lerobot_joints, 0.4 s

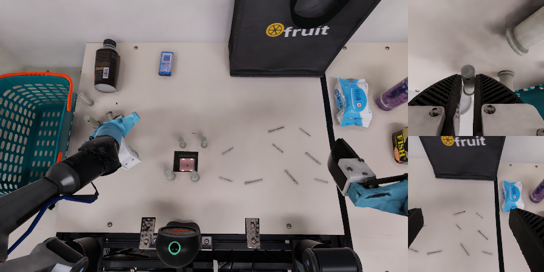R joints 1 40 -68 0 71 0, 199 -282 332, 77 2 -64, 4 -100 2, 96. L joints -30 92 -39 63 34 65, 340 243 42, 56 26 -79, -54 83 -11, 13. Camera 107 -24 691, 29 1 -96, 1 -100 -1
{"right_j1.pos": 0.6, "right_j2.pos": 40.0, "right_j3.pos": -67.5, "right_j4.pos": -0.4, "right_j5.pos": 71.4, "right_j6.pos": -0.5, "right_grip.pos": 100, "left_j1.pos": -29.6, "left_j2.pos": 91.8, "left_j3.pos": -38.8, "left_j4.pos": 62.8, "left_j5.pos": 33.9, "left_j6.pos": 65.4, "left_grip.pos": 13}

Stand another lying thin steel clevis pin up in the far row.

{"right_j1.pos": 0.6, "right_j2.pos": 40.0, "right_j3.pos": -67.5, "right_j4.pos": -0.4, "right_j5.pos": 71.4, "right_j6.pos": -0.5, "right_grip.pos": 100, "left_j1.pos": -28.9, "left_j2.pos": 85.0, "left_j3.pos": -37.4, "left_j4.pos": 55.5, "left_j5.pos": 28.1, "left_j6.pos": 54.8, "left_grip.pos": 0}
